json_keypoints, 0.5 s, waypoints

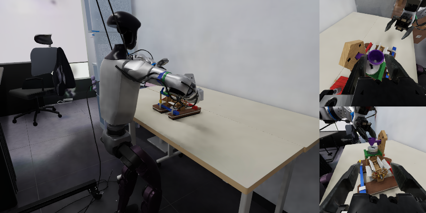R 283 -91 152, 31 94 -14, 95 -32 -1, 67. L 317 52 179, 30 -81 -50, -94 -35 0, 38. Camera -405 -848 424, 55 76 -33, 81 -59 0
{"right": {"points": [245.5, -204.1, 168.6, 241.6, -77.6, 152.4, 324.1, -105.1, 151.3]}, "left": {"points": [280.6, 149.5, 239.4, 290.2, 42.0, 179.5, 344.1, 62.3, 179.3]}}

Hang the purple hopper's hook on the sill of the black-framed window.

{"right": {"points": [245.6, -204.2, 168.6, 241.3, -77.4, 152.6, 324.8, -105.3, 151.5]}, "left": {"points": [305.0, 162.8, 240.0, 302.0, 56.4, 180.1, 347.1, 64.7, 180.6]}}
